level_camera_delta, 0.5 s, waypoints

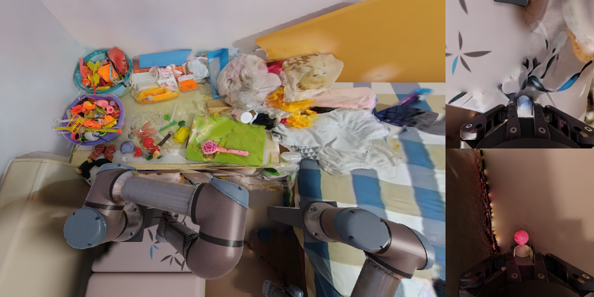R 380 1407 -615, 0 100 0, -99 0 16, 39. L -125 1044 9, 0 100 0, -17 0 98, 30. Camera 1429, 0 95 32, 100 0 0

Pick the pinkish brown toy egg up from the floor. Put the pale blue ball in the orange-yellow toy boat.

R455350537503510495468 L501375538497487505478
